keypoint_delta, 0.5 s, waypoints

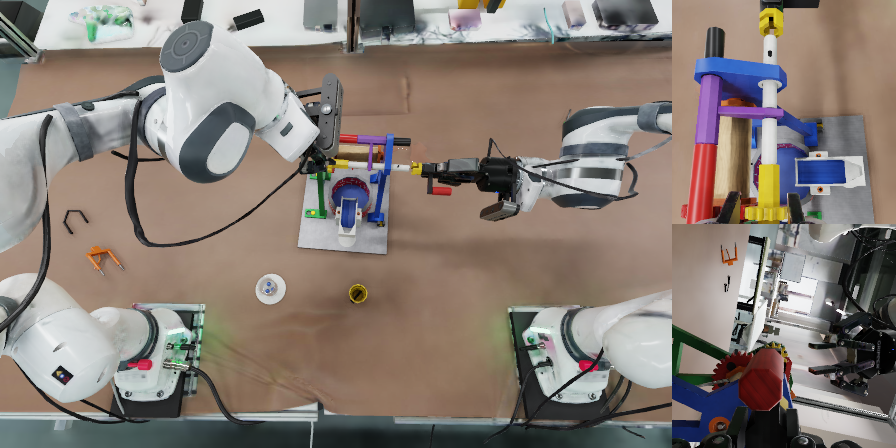R 184 646 347, -100 0 10, -2 -98 -21, 25. L -29 588 354, 42 90 15, -8 20 -98, 30. Camera 930, -3 94 33, 100 3 0

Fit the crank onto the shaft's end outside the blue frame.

R499503502499475494500524504 L500500500501499505500501496
